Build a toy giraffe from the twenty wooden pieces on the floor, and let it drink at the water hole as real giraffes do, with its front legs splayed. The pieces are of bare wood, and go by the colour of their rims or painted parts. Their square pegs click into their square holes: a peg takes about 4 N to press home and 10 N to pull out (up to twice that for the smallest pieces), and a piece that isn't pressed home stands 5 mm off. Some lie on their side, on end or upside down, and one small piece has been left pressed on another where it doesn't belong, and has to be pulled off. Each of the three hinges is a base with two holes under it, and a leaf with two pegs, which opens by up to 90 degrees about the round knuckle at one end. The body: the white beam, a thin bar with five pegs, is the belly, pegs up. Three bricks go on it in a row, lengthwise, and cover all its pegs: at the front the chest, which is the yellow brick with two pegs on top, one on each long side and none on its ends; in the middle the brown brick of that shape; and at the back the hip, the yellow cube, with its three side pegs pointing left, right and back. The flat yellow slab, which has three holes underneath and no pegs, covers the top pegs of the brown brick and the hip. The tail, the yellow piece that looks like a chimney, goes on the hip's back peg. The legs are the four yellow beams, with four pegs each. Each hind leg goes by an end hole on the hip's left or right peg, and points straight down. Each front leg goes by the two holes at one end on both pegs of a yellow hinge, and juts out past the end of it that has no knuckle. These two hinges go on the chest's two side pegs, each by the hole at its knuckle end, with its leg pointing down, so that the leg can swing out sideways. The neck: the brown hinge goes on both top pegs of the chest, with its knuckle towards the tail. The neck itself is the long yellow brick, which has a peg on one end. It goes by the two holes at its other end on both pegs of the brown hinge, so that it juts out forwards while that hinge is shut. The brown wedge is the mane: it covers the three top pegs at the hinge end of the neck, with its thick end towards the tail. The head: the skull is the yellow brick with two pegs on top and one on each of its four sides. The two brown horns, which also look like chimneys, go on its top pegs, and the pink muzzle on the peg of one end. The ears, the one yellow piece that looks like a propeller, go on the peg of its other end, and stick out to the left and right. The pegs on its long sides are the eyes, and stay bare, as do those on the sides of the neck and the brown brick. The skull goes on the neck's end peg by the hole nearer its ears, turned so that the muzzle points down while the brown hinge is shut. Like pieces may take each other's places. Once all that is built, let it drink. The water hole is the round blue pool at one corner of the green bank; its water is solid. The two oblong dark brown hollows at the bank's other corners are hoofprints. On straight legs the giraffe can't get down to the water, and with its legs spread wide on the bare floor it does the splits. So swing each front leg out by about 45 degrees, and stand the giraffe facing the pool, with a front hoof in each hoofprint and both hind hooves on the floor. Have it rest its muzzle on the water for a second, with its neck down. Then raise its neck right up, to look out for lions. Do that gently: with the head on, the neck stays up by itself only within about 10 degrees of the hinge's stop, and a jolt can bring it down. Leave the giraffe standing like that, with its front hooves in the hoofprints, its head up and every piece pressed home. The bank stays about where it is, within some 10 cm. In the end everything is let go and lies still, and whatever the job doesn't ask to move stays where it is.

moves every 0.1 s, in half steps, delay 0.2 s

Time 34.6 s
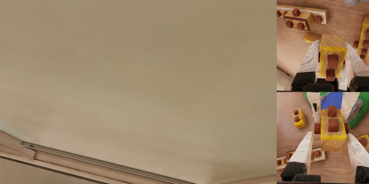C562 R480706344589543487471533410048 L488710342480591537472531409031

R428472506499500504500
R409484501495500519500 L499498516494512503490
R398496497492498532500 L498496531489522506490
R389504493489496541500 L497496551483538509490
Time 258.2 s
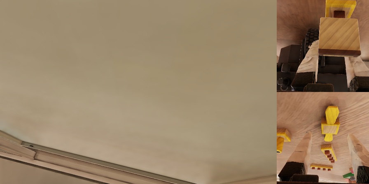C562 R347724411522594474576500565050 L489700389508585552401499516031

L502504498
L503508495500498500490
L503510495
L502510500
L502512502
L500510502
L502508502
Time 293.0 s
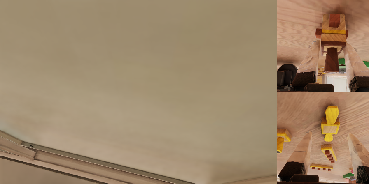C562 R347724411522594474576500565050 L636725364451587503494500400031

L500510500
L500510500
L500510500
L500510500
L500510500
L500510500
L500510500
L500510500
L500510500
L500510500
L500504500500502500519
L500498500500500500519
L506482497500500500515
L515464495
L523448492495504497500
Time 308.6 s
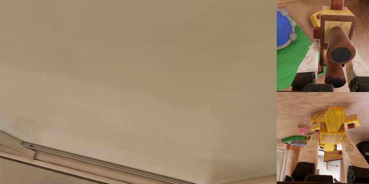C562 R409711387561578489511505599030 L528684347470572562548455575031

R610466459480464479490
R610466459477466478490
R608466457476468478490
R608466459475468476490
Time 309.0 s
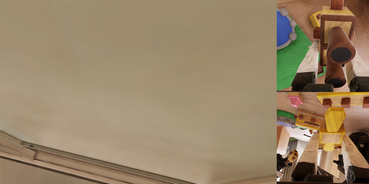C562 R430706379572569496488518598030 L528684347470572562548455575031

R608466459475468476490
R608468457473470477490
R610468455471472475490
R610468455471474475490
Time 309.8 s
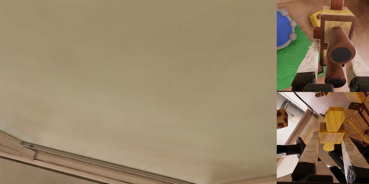C562 R473695365590544509465557575030 L528684347470572562548455575031

R598436478485504485490
R596432482485506487490
R595430486485506487490
R587444488487504486490
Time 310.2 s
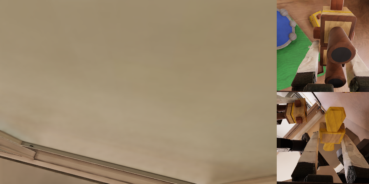C562 R492684358594535503472570566030 L528684347470572562548455575031

R581460489490502490490
R557484489495502495490
R539498493
R516506499
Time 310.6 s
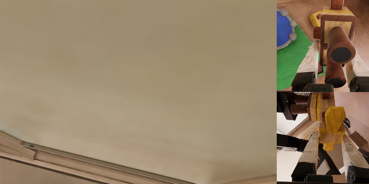C562 R509675355596528498479577561030 L528684347470572562548455575031

R505504503
hold
hold
hold
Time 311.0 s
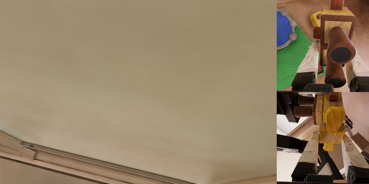C562 R512675354596527497480577560030 L528684347470572562548455575031

hold
R500504502502494500490
R502504500502490500490
R505500495
R509498492
R507498495
R505500495
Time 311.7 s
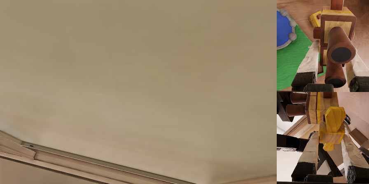C562 R513676355596528502477575561030 L528684347470572562548455575031

R503500495
hold
hold
hold
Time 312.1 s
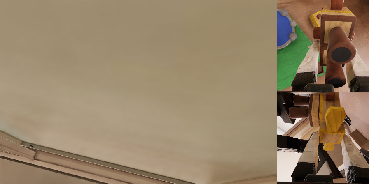C562 R513676354596527501477576561030 L528684347470572562548455575031

hold
hold
hold
R496496499
R492494500
R496496499
R498500498
R500500498
R502502498
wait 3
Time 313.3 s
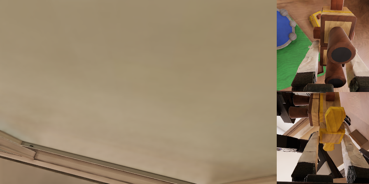C562 R514676354596527501477576561030 L528684347470572562547455575031

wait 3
R500500498
R502500498
hold
hold
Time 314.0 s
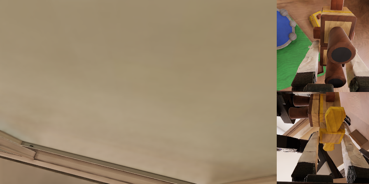C562 R514676354596528502477576561030 L528684347470572562547455575031

R502500500
R504502499
R506502499
R504502499
R504502499
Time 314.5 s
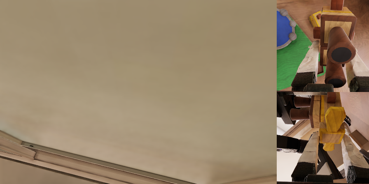C562 R514676354596527501478576560030 L528684347470572562547455575031

R504502499
R508504499
R510506500
R508504499
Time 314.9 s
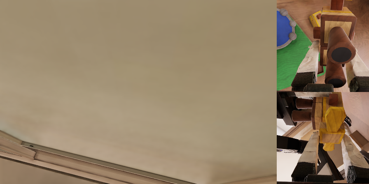C562 R515676353596527501478577560030 L528685347470572562547455575031

R506502499 L496498499
R504502499 L494498499
L494498501
L496498501
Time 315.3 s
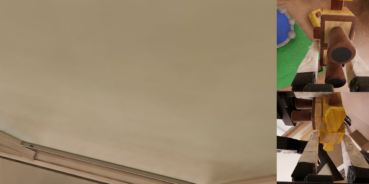C562 R515677353596527502477576561030 L529685348471573563547454575031

L496498499
L496498499
L496498501
L494498501
L494498499
L496498499
L496498501
L496498499
R494498499 L494498499
R488496500 L496498499
R484494499 L496498499
R480494500
R482494501
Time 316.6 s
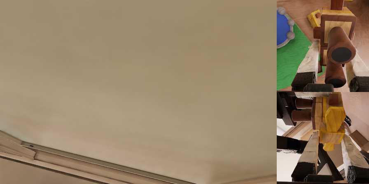C562 R515676353596527502477576560030 L529685348470572563547454575031

R484494503 L504502497
R483494505 L508502499
R483496507 L510504500
R487496505 L510504500
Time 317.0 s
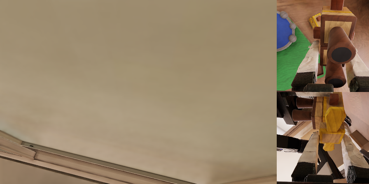C562 R513675353596527501478577560030 L527684348469571563548455575031

R491498504 L508504500
R493498503 L506502501
R493498503 L505502503
R493498503
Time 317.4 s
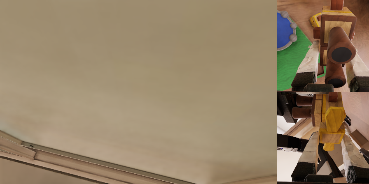C562 R513675354596527501478577560030 L528684347469572562548455575031

R494500503
hold
hold
hold
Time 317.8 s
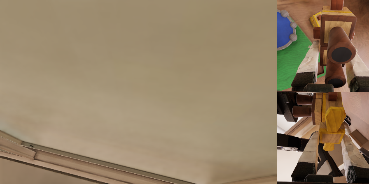C562 R512675354596527501478577560030 L528684347469572562548455575031

hold
R505500503498498502490
R509500506496494503490
R511502504
R512502500
R509504496
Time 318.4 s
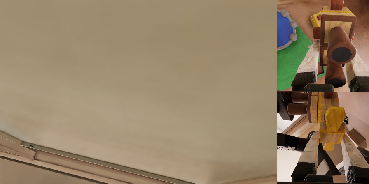C562 R512675355596529504475576559030 L528684347469572562548455575031

R510504498
R508502499
R506502501
R504502501
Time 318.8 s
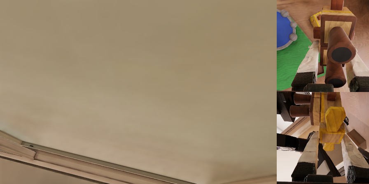C562 R513675354596528503475577559030 L528684347469572562548455575031

R504502501
R504502501
hold
hold
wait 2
